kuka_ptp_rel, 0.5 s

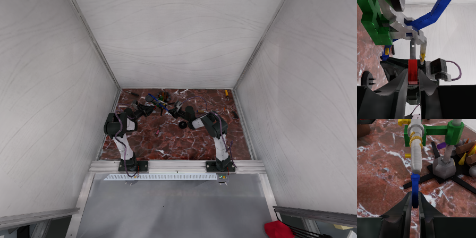R joints 34 122 57 61 -25 -3, 411 62 100, 50 86 -5, 86 -50 3, 8. L joints 4 112 36 79 50 -93, 405 188 154, 71 -70 3, -2 3 100, 11. Camera -178 4 964, 51 -1 -86, 0 -100 1

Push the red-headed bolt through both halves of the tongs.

R: PTP_REL {A1 -0.01, A2 -0.01, A3 0.00, A4 0.01, A5 0.02, A6 0.07}
R: GRIP(0.0)
L: PTP_REL {A1 1.31, A2 -2.00, A3 -3.15, A4 2.85, A5 2.08, A6 0.93}
L: GRIP(0.1)
